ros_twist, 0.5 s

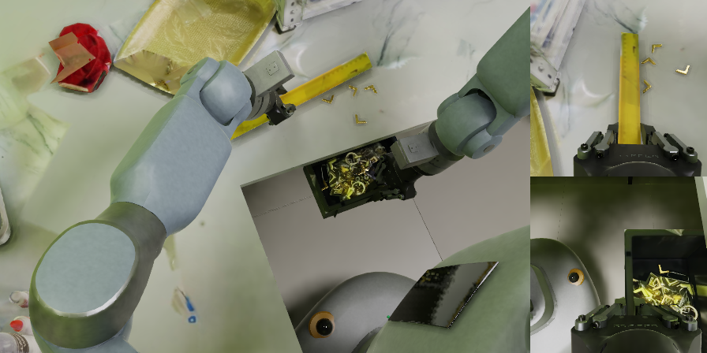R 239 -216 -74, 19 34 -92, 88 -47 1, 10. L 464 -229 35, -2 -54 -84, -93 32 -17, 31. Camera 190 147 978, 21 -23 -95, -75 -66 0

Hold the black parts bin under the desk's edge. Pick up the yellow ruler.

right_twist: {linear: {x: -0.019, y: -0.033, z: 0.000}, angular: {x: 0.00, y: 0.00, z: 0.00}}
right_gripper: {position: 0.000}
left_twist: {linear: {x: 0.004, y: -0.023, z: -0.017}, angular: {x: 0.00, y: 0.00, z: 0.04}}
left_gripper: {position: 0.000}
